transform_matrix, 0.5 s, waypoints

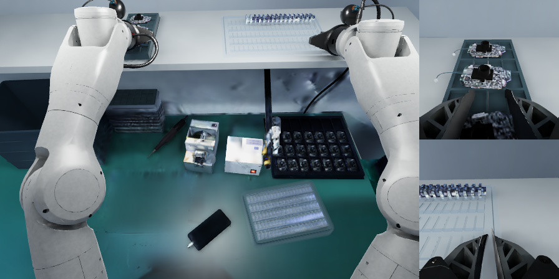R 743 -327 563, 88 1 -47, 0 -100 -1, 10. L 751 234 572, 84 0 -54, 0 -100 1, 42. Camera 67 6 995, 58 1 -82, 0 -100 -2
right matrix: 0.473 0.004 0.881 0.743 -0.006 -1.000 0.007 -0.327 0.881 -0.008 -0.473 0.563; gripper: 0.010
left matrix: 0.538 0.001 0.843 0.751 0.005 -1.000 -0.002 0.234 0.843 0.005 -0.538 0.572; gripper: 0.042

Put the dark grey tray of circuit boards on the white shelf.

right matrix: 0.470 0.005 0.882 0.747 -0.002 -1.000 0.006 -0.327 0.882 -0.004 -0.470 0.557; gripper: 0.000
left matrix: 0.533 0.007 0.846 0.754 0.004 -1.000 0.005 0.237 0.846 0.001 -0.533 0.568; gripper: 0.000
